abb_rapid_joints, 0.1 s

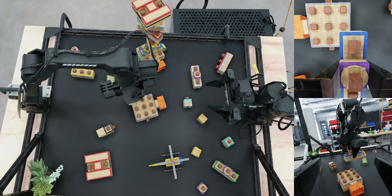R joints -14 9 0 14 -15 10, 17 -211 209, -1 99 10, 99 3 -15, 80. L joints 9 116 101 -74 4 79, 47 72 115, -8 -2 -100, -33 94 1, 31. Camera -223 -13 959, 28 2 -96, 5 -100 0
T_ROB_R: MoveAbsJ [-14.0,8.8,0.1,14.4,-15.2,10.3], vmax, fine, tool0;
T_ROB_R: g_MoveTo 79.8;
T_ROB_L: MoveAbsJ [9.1,116.2,100.8,-74.1,4.1,79.2], vmax, fine, tool0;
T_ROB_L: g_MoveTo 31.3;

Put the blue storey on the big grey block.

T_ROB_L: MoveAbsJ [4.6,126.1,110.4,-72.9,4.4,74.4], vmax, fine, tool0;
T_ROB_L: g_MoveTo 0.0;
